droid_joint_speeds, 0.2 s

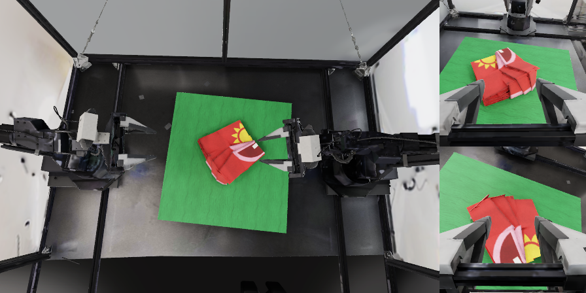R joints -4 -36 49 12 13 -31, 6 -106 269, -1 89 -45, 95 14 26, 50. L joints -6 -59 57 25 22 -29, 6 190 308, 6 -95 -30, -100 -8 5, 60. Camera -148 14 962, 23 0 -97, 3 -100 1

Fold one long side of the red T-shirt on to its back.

[-0.33, 1.11, -1.11, 0.50, 1.41, -1.33, 0.24, -0.15, -0.06, -0.12, 0.62, 0.64, -0.65, 0.00]
